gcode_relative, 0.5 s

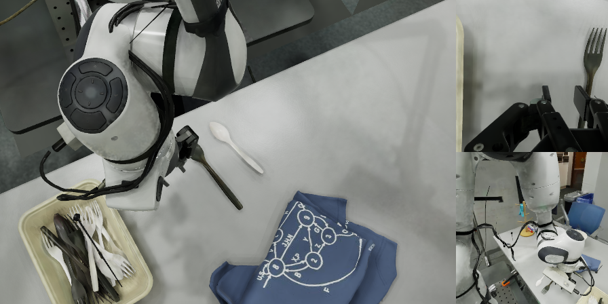R 381 -74 72, -3 12 -99, -29 95 13, 32. Camera 628 -82 808, -31 14 -94, 41 91 0

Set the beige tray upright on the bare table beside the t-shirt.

G91 G1 X15.6 Y-71.9 Z12.2 A5.0 B1.7 C-2.3 S32.7
